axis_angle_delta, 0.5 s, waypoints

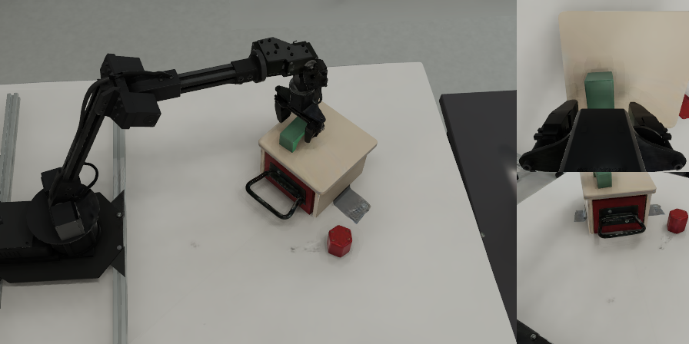R 389 118 151, -1 -1 -100, 68 -74 0, 55. Camera 274 -539 1043, 4 53 -84, 100 -7 0

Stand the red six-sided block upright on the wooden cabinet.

position: 5.0 -12.4 1.0; rotation: 0.01 -0.06 -1.00 49.2; gripper: 5.6
